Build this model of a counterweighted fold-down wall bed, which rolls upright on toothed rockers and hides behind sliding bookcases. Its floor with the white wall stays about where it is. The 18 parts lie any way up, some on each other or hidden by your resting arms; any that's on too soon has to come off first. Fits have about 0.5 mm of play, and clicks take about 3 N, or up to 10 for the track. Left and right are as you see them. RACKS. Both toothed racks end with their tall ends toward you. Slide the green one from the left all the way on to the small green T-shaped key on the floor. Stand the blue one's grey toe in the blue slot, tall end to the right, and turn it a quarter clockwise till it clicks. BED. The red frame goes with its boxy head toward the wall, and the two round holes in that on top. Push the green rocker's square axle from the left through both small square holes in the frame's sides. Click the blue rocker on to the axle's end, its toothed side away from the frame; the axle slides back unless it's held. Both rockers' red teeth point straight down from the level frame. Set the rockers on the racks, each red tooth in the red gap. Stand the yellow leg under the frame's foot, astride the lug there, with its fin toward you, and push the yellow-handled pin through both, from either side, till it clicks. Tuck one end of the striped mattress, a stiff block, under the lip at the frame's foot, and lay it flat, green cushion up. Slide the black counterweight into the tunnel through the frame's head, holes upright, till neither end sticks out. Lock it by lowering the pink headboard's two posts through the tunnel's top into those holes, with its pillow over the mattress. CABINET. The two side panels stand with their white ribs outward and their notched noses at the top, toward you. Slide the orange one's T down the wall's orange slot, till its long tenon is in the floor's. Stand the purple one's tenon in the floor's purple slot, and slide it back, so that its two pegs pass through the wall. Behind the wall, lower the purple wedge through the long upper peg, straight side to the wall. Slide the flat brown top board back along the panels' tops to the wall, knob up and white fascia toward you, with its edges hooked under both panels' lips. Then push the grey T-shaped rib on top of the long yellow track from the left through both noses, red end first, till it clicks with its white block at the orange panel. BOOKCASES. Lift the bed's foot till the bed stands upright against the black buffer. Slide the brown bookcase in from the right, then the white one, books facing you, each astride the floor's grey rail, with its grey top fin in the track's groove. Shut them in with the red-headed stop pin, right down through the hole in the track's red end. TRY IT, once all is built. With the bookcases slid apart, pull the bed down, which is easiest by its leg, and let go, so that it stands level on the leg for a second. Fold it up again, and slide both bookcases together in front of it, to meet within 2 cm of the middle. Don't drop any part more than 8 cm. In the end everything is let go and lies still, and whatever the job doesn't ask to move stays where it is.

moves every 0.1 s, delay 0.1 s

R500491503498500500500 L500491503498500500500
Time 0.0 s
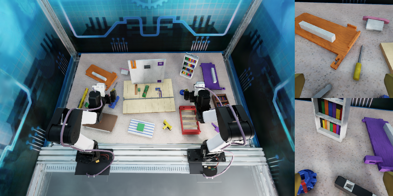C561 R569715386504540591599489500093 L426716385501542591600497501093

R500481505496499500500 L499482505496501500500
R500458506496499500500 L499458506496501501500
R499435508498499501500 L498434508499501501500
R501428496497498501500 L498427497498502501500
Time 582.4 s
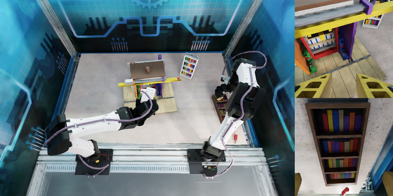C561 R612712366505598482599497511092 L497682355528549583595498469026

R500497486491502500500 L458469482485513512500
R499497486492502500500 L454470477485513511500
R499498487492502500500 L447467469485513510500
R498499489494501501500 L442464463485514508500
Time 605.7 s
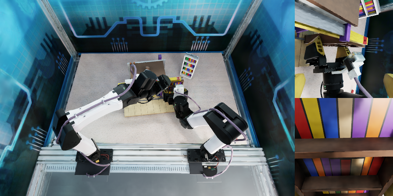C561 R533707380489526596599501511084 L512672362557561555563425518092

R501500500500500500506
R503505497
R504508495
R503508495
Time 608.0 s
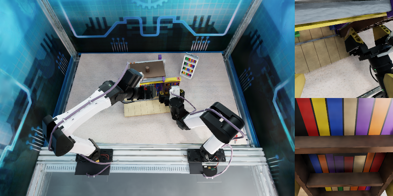C561 R526706379488524596599502512090 L490680356546579539589458481092

R477503501498505499500 L444501479503523515500
R476505500497504498500 L432495489504517512500
R476506500497504497500 L424492495506513511500
R478507499497504497500 L416490493507509509500
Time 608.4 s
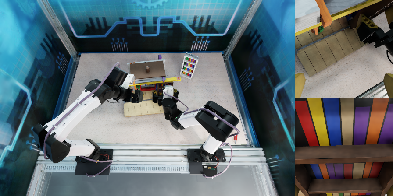C561 R517704378487523597599504512090 L472680355541584536589471466092

R479508499497504497500 L413490487508509509500
R478508499497504497500 L417491476509509510500
R477508499497505496500 L424491468509510510500
R475508498497505496500 L437493459509510510500
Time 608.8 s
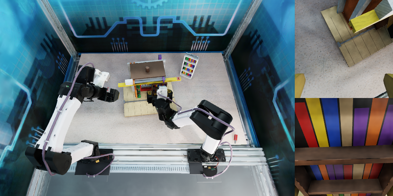C561 R509704377487523597599504512090 L441676356531584545592484465092

R473509498497504496500 L446494455509510510500
R473509497497504496500 L465497458507510508500
R473509497497504495500 L480498465505509506500
R471509497497504495500 L497500476502509502500
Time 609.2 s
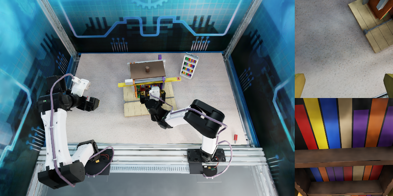C561 R498704377487523597599505512090 L420674346520582553594499465092

R470509497497504495500 L505501484500507500500
R469510496497504495500 L508501489500505498500
R469511496497504494500 L508500491500503497500
R469511495497504494500 L507500492500502497500
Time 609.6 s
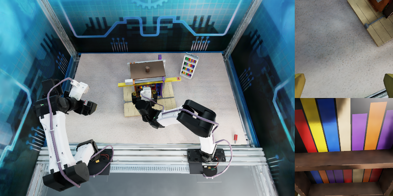C561 R487704376486523596599506513090 L418674343521582553591503459092

R470511495497504494500 L507499492500501497500
R471512495497504493500 L506499493
R472512495497504493500 L504499495
R475512496497503493500 L502500498
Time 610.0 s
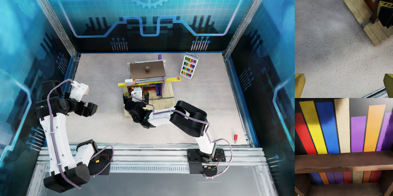C561 R475703374486523596599507513090 L420674341523582553591502458092

R477511496498503493500
R487512497498503493500
R495512497498503493500
R501512498498503493500
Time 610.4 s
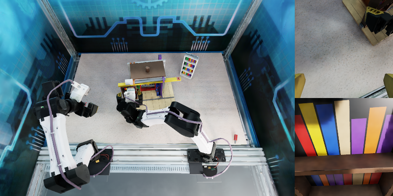C561 R467703374486524596599507513090 L421674341524582553591501458092

R502511499498503494500
R502510499499503494500
R502510499499503494500
R502509499499503495500
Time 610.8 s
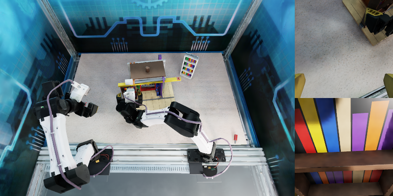C561 R467704374487524596599506512090 L421674341524582553591501458092

R502507499499502496500
R502504499499501497500
R502501500
hold
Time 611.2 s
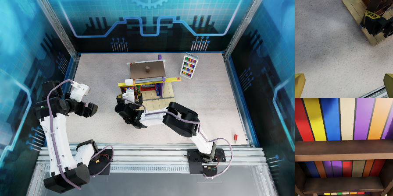C561 R467706373490526596599501510090 L421674341524582553591501458092

hold
R499498500
R499498500
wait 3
R502498495
R505497490500501500500
R507495483
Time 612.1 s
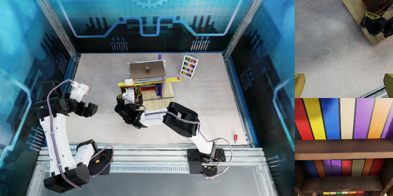C561 R467706373490526596599501510090 L421674341524582553591501458092

R509494477500502500500
R510488470
R510480465500500500500
R506452469500498504500
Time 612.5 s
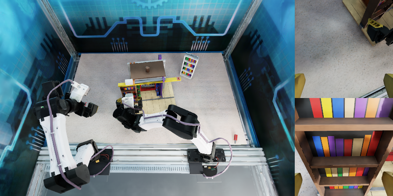C561 R467707366490527596599500510090 L421674341524582553591501458092

R503429475501496507500
R506411480502496510500
R506401481502496512500
R511400478502495513500
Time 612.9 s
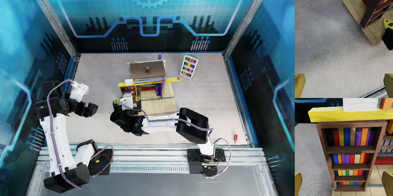C561 R466688357484525596599507515090 L421674341524582553591501458092

R516404476501495512500
R526410475500494510500
R531413475500494509500
R539417475500493509500
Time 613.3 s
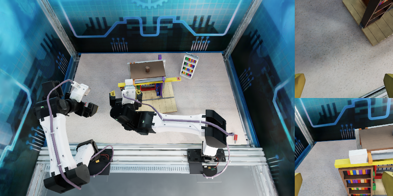C561 R469657350476519595596521520090 L421674341524582553591501458092

R543420475499493509500
R543450508497499502500
R540478541494505494500
R537512567490510486500
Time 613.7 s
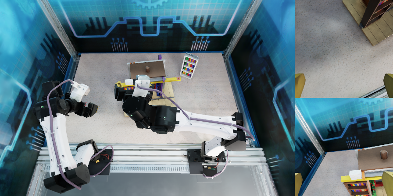C561 R481632347472515595592532522090 L421674341524582553591501458092

R535532577487513482500
R533543573485511483500
R535545568483510484500
R544541563483510488500
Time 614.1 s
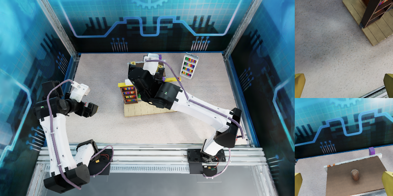C561 R495638373495527596598520500090 L421674341524582553591501458092

R550535560483511491500
R557535554483512493500
R560537551483512494500
R564539545482512495500
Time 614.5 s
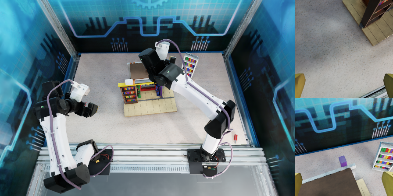C561 R514648394516540590597508479090 L421674341524582553591501458092

R566539541481512497500
R568537536483512499500
R570536532484512502500
R556545521488509503500
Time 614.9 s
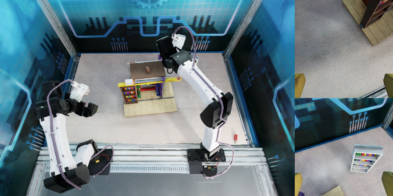C561 R537658409533553578592500461090 L421674341524582553591501458092

R540551513492506505500
R520556502495501505500
R507551498500499507500
R504531496505498508500
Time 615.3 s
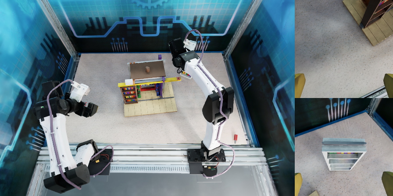C561 R553678412542563565587492452090 L420674341524582553591501458092

R504511496508499508500
R504491500510500508500
R503482504510500508500
R501483504509500507500
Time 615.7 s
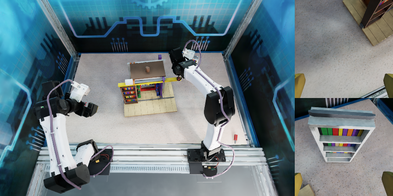C561 R554689410540565565588493453090 L420674341524582553591501458092

R501487502507499505500
R502489500505499505500
R502489499505499504500
R502489500504499504500
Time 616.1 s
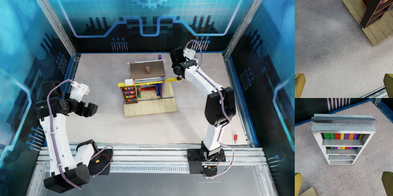C561 R553687410538564567588496453090 L420674341524582553591501458092

R501492501503500502500
R500498501
R499503500
R500504500
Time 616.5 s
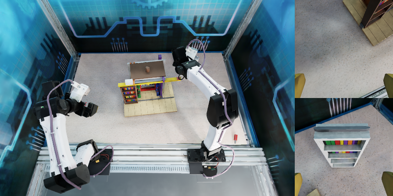C561 R554684410536562570588501453090 L420674341524582553591501458092

R500504500
R500503500
R500503500
R500503500
R500503500
R500503500
R500503500
R502508506500499500500
R504513513501498500500
R506517517
R507518519
R504518517
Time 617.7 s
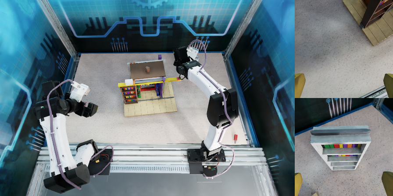C561 R556686413536561570588503453090 L420674341524582553591501458092

R502516514
R501512511
R501512509499499498500
R502513509
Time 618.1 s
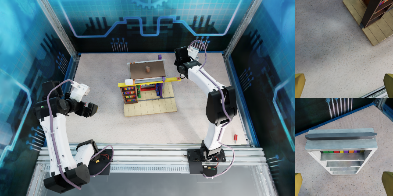C561 R557688416536561571588503453090 L420674341524582553591501458092

R503514509
R505513509
R505510509
R503509507
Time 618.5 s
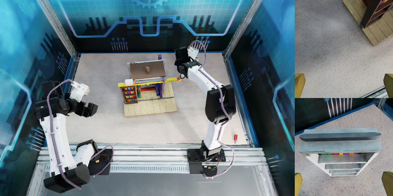C561 R558690417536561570588502452090 L420674341524582553591501458092

R500509505
R499508504
R499509504
R499509503
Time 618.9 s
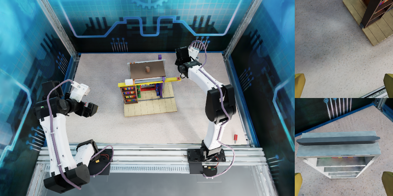C561 R559691418537560571588503452090 L420674341524582553591501458092

R499508503
R500505502
hold
hold
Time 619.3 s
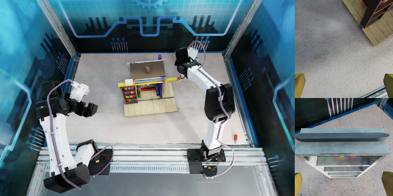C561 R558693419536561570589501453090 L420674341524582553591501458092

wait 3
R502503504
R503506508
R505509511
R504507511
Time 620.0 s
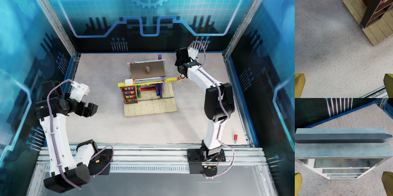C561 R559695420537562570588500453090 L420674341524582553591501458092

R503501511
R500495509
R500494509
R501495510502501501500
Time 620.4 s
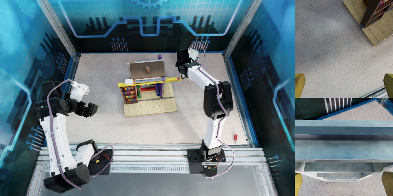C561 R561698422537563569588499453090 L420674341524582553591501458092

R502497511
R502496511
R501492509503501501500
R500488508504501501500
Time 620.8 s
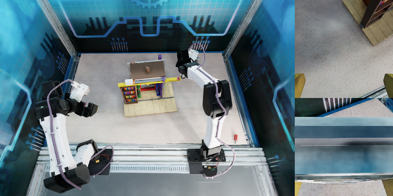C561 R562701423537564567588498453090 L420674341524582553591501458092

R499486508504500501500
R499486508504500501500
R499487507504500501500
R499487507504500501500
R499489506503500501500
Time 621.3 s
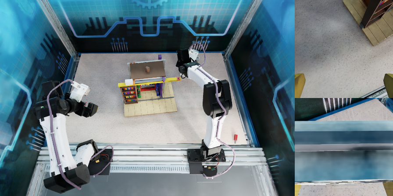C561 R562701424537563568588499453090 L420674341524582553591501458092

R499492504
R499496502
hold
R500502499
